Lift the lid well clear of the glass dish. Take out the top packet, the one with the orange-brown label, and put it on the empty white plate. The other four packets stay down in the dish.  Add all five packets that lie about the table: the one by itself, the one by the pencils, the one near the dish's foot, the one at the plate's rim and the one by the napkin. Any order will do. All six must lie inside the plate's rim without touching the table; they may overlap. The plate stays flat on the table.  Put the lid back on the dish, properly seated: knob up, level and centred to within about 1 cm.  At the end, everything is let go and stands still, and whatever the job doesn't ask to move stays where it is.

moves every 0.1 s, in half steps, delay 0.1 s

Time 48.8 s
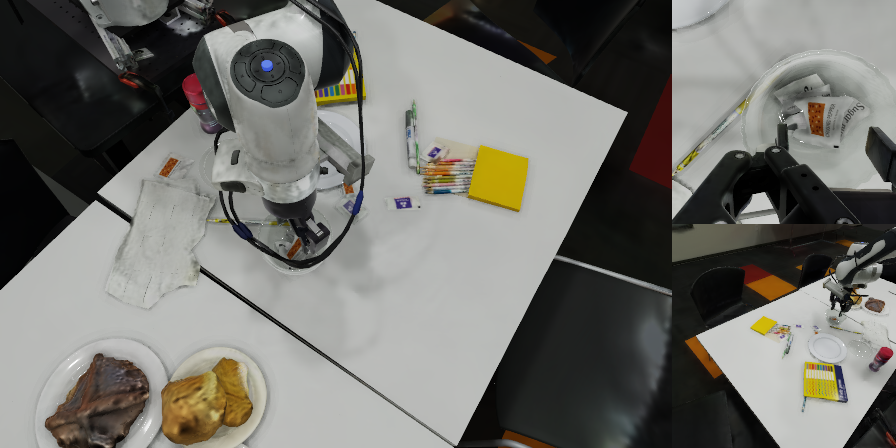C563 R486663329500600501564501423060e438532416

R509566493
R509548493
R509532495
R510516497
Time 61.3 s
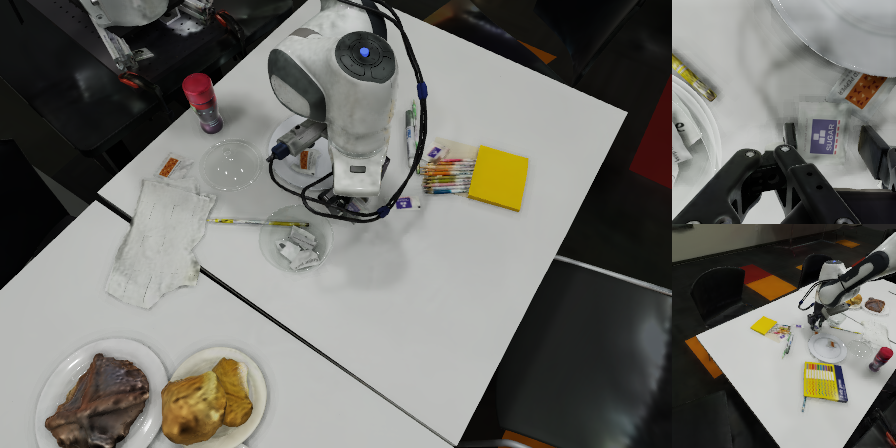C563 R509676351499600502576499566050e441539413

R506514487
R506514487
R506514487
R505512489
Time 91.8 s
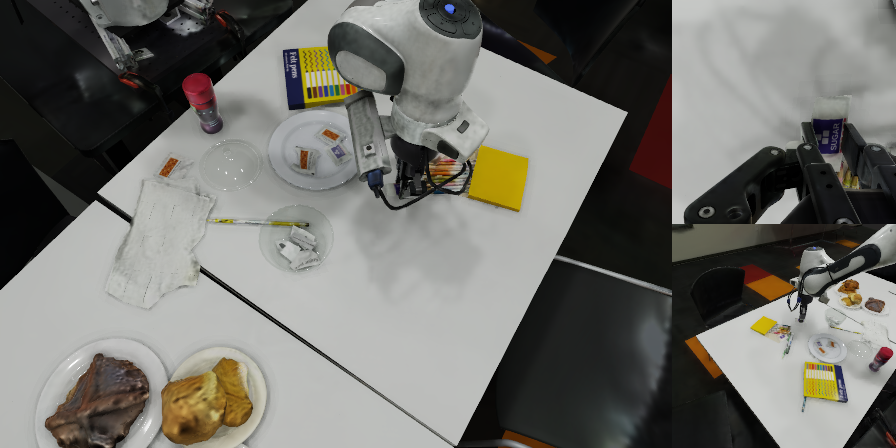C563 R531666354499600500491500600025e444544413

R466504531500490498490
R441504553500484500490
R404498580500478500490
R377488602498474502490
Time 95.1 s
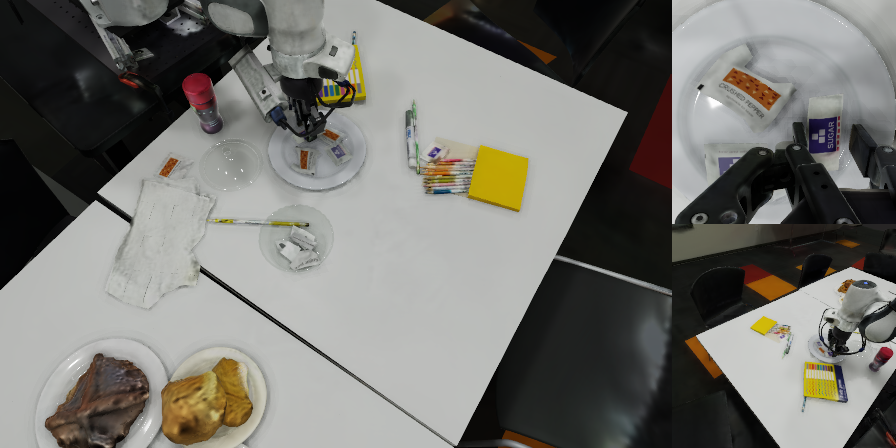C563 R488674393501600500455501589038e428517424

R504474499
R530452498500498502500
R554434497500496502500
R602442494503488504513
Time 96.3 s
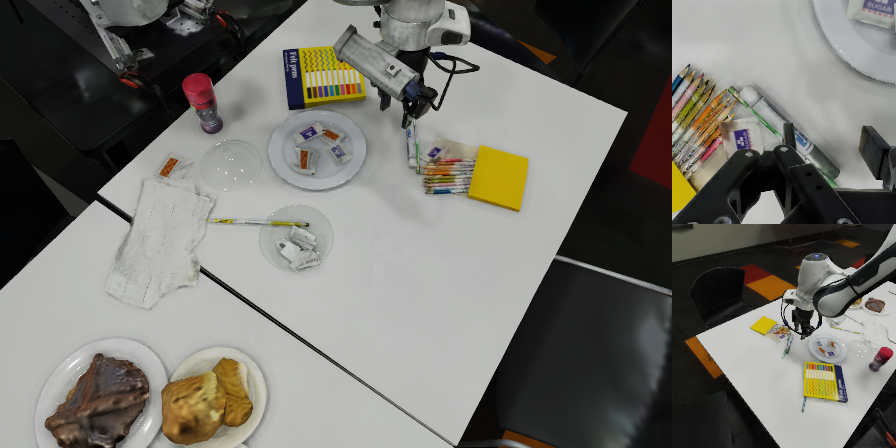C563 R533659389500600495434504575052e441526424

R632544480510480503500
R591550483510486501500
R559552486508492501500
R533546489508496501500
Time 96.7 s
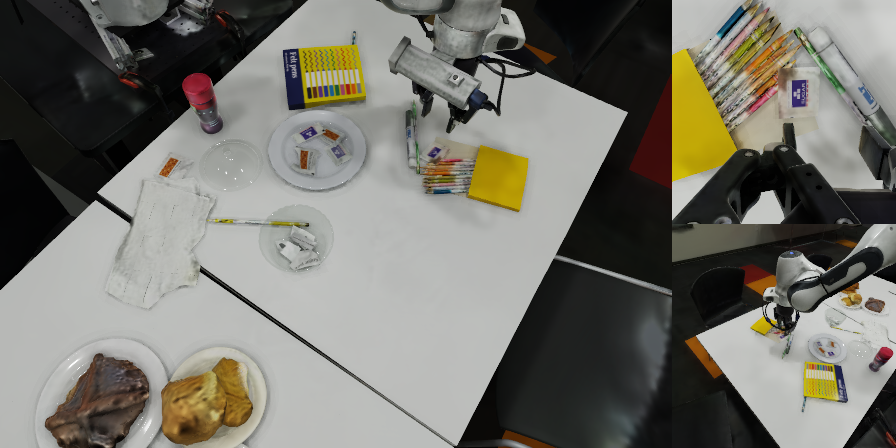C563 R550661387501600496427503568052e450539422

R519538491508496503500
R511528492506496503500
R509524495506496503500
R508522499506498503500
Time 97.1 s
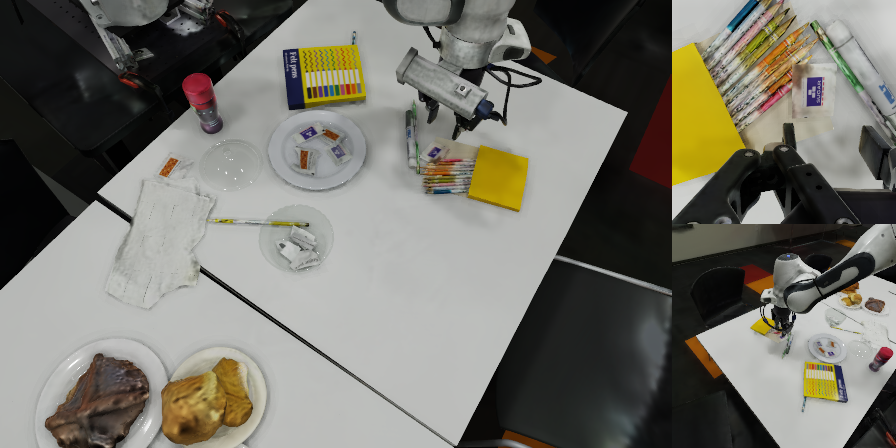C563 R553664386501600497427503568052e452543421

R506522501506498503500
R508520501506498501500
R508514499
R506506497
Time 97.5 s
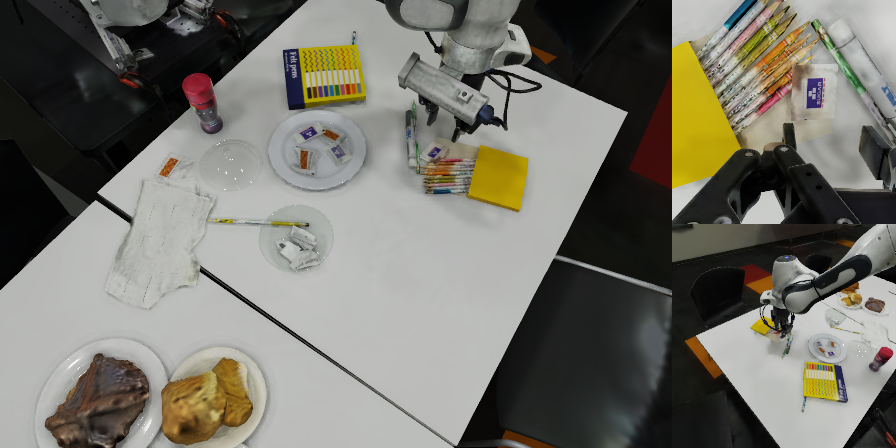C563 R553666386500600499426501567052e453545421

hold
R500494500
R498494502
R496494503
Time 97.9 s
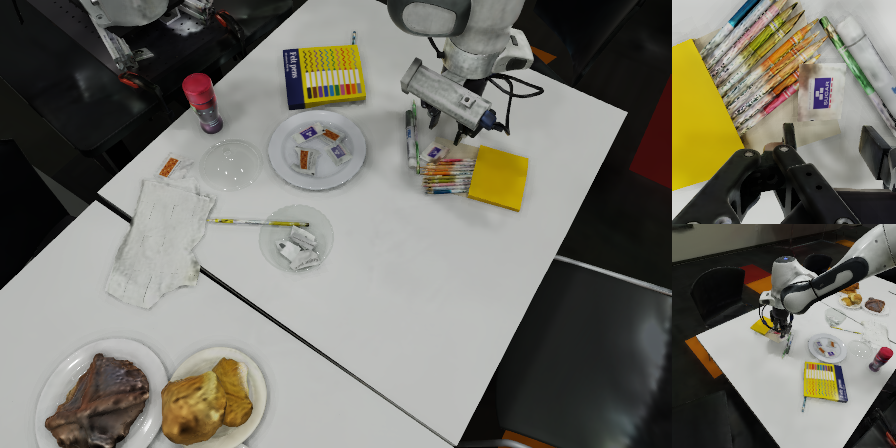C563 R554667385500600499426501567052e453547420

R494496503
R494498503
R494498503
R495498505
R495498505
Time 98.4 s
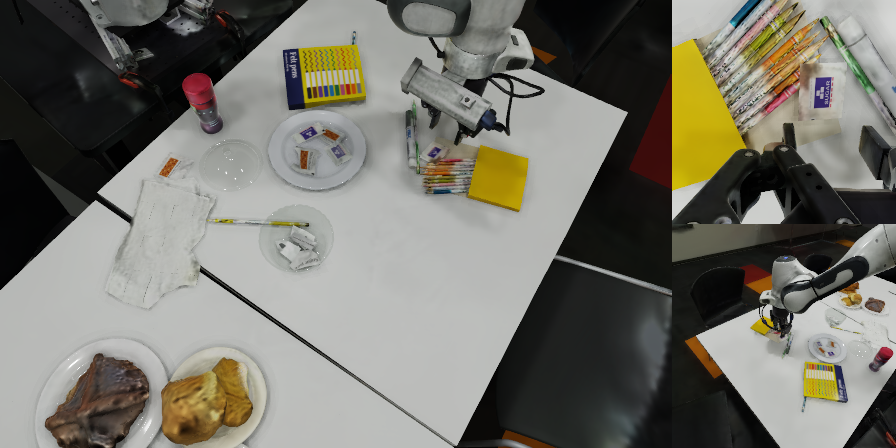C563 R554667385500600500426500567052e453547420

R495498505
R496508503
R498518502
R500536500
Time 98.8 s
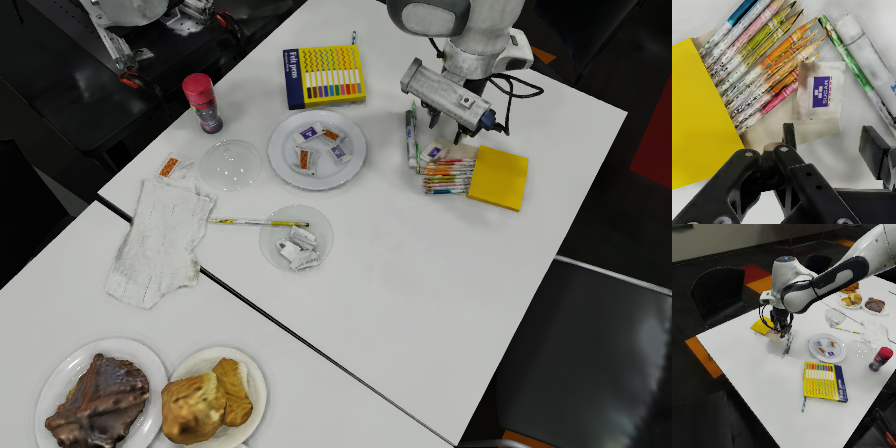C563 R554667386500600500426500567052e453547420

R504552499498500498500
R506554497
R509552493
R512542488493500495500
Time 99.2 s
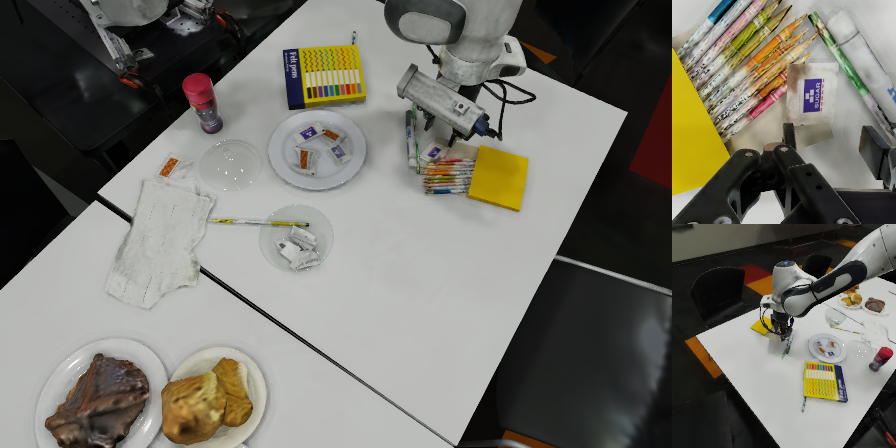C563 R552672387499600502426498567052e453549420

R514532486493500495500
R516524484491500495500
R514522486492500497500
R514522486492500497500
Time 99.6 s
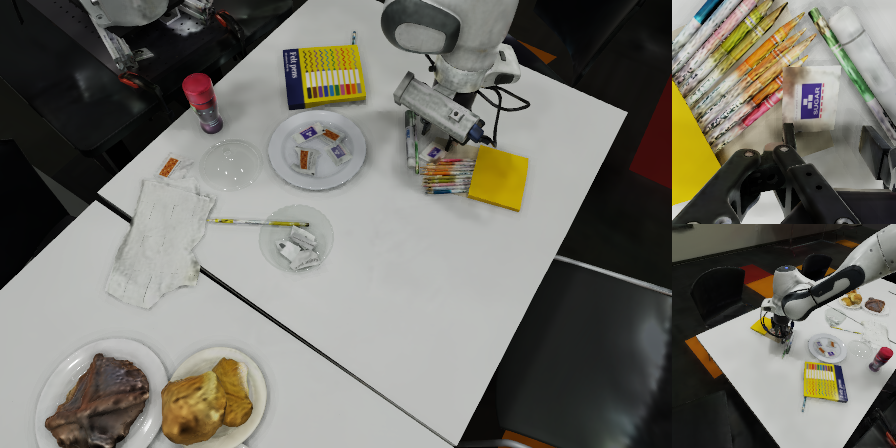C563 R552675388499600503426498567052e454551419

R514524486492500497500
R516522484491500495500
R516520484491500495500
R516520484491500495500
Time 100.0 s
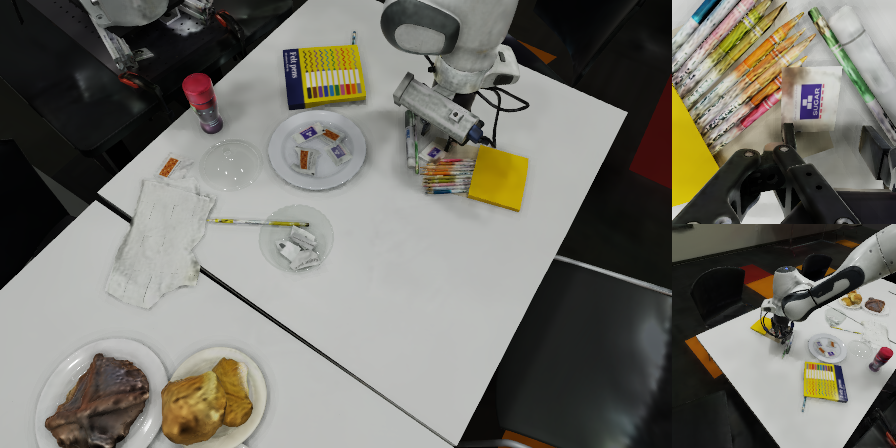C563 R552676388499600502426498567052e454551419

R514520486492500497500
R514520486492500497500
R512520486494500497500
R509518491
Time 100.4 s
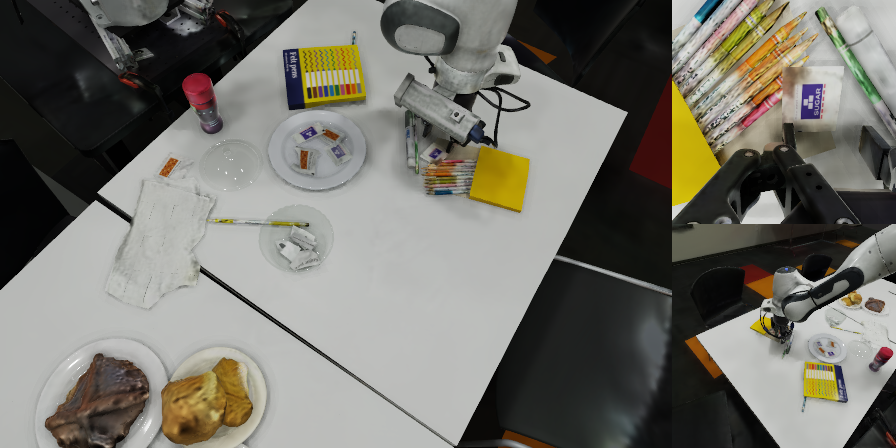C563 R553676387500600501426500567052e454551419

R505516493
R503516494
R503514495
R501514496
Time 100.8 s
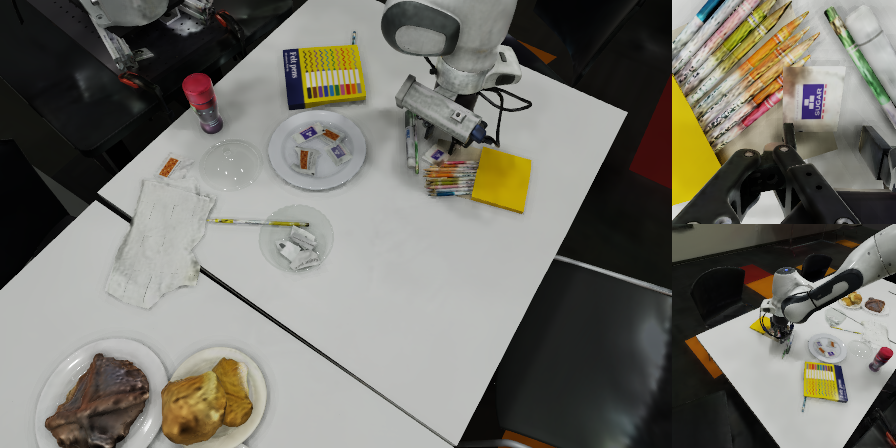C563 R553676386501600499425501567052e455552420

R500514498
R498514498
R498514500
R498514500
R498512500
R498512500
R498512500
R498512500
R498512500
R498512500
R498502500498500498500
R498492500495500497500
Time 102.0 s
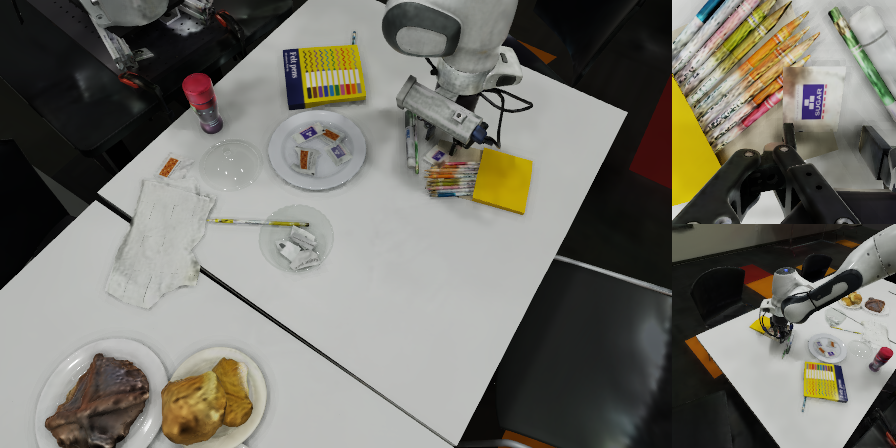C563 R554676386501600499426502567052e455552420

R501480496493500495500
R501468496491502493500
R503468492491502491500
R503468490491500491500
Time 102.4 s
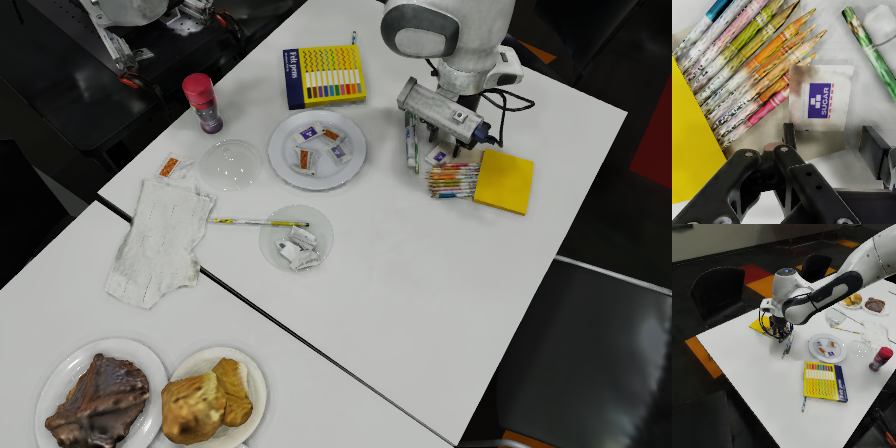C563 R556677385505600496426506567052e455552420

R495468493493500495500
R490468497
R486468504
R487468506
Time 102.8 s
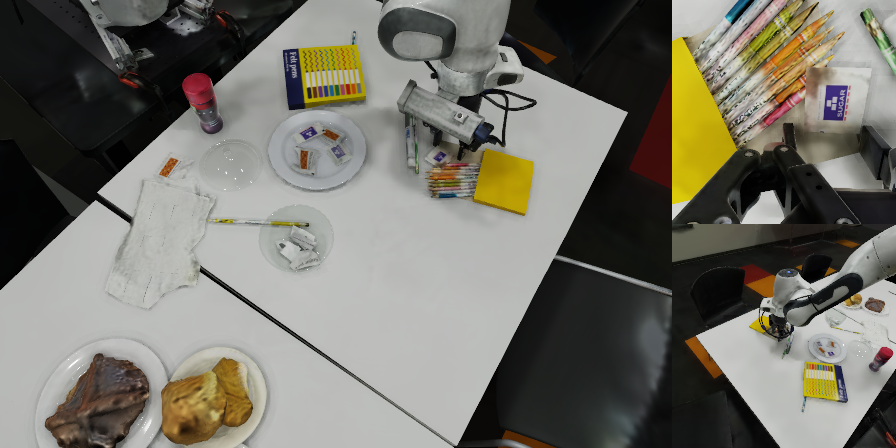C563 R557676383509599493426511567052e455552420

R487470506
R486476504
R488486504
R490496503
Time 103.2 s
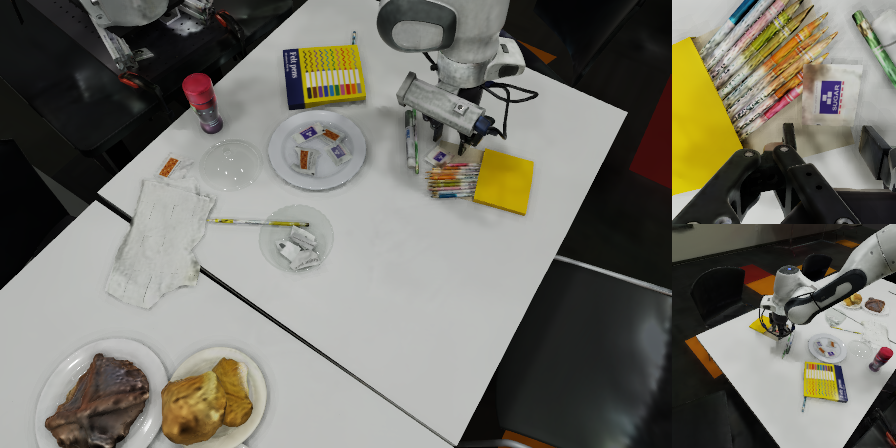C563 R557673383509599492426512567052e454549420

R494504503
R500506500
R504506499
R506504497
